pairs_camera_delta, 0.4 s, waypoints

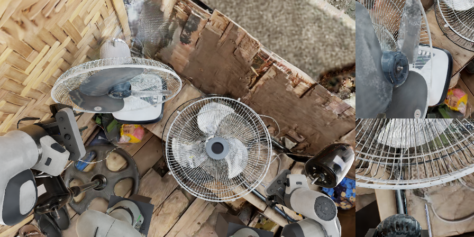R 398 307 1180, -12 10 99, 72 -68 15, 41. L -281 8 807, 24 -24 94, 23 96 18, 39. Camera 1469, 0 -14 -99

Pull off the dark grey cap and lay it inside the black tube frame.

R: position x=+121 y=+109 z=+16 rotation rx=-0.2 ry=-1.3 rz=+0.8 grip=-40 | L: position x=+115 y=-17 z=+109 rotation rx=-4.5 ry=-13.0 rz=+5.3 grip=+1
